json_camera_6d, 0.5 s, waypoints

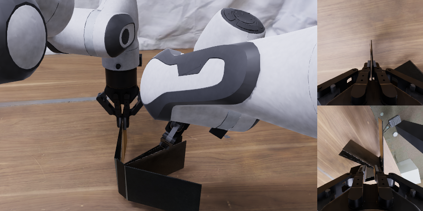R 22 67 819, -31 59 75, -43 62 -66, 18. L -90 41 1003, 0 89 45, 100 2 -3, 4. Camera 824, 0 -75 -66
{"right": {"position": [0.022, 0.067, 0.819], "rotation": [0.850, 0.524, -0.061, -0.428, 0.617, -0.660], "gripper": 0.018}, "left": {"position": [-0.090, 0.041, 1.003], "rotation": [0.031, -0.451, 0.892, 1.000, 0.018, -0.025], "gripper": 0.004}}

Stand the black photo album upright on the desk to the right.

{"right": {"position": [0.022, 0.068, 0.818], "rotation": [0.851, 0.522, -0.060, -0.427, 0.619, -0.659], "gripper": 0.018}, "left": {"position": [-0.093, 0.043, 1.003], "rotation": [0.033, -0.451, 0.892, 0.999, 0.021, -0.027], "gripper": 0.000}}
